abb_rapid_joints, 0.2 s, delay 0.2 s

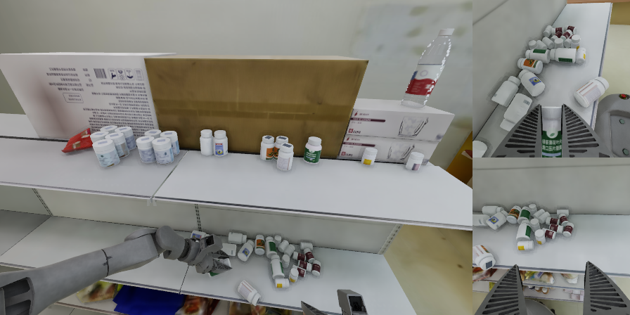R joints -100 0 6 -135 2 -44 5, 351 -258 130, 67 1 -74, -1 -100 -2, 119. L joints 21 49 64 -90 -18 18 -29, 514 61 95, 28 -56 -78, -95 -26 -15, 36. Base. Camera 59 24 855, 86 0 -50, 0 -100 0
T_ROB_R: MoveAbsJ [-99.7,-0.4,5.7,-135.4,2.3,-43.8,4.8], vmax, fine, tool0;
T_ROB_R: g_MoveTo 118.5;
T_ROB_L: MoveAbsJ [20.9,49.3,64.5,-90.4,-18.0,18.4,-28.9], vmax, fine, tool0;
T_ROB_L: g_MoveTo 36.5;
Set_base [0.0,0.0,0.0];

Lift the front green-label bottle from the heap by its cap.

T_ROB_L: MoveAbsJ [11.2,49.5,74.7,-84.0,1.7,6.5,-42.3], vmax, fine, tool0;
T_ROB_L: g_MoveTo 0.0;
Set_base [-0.1,0.0,0.0];
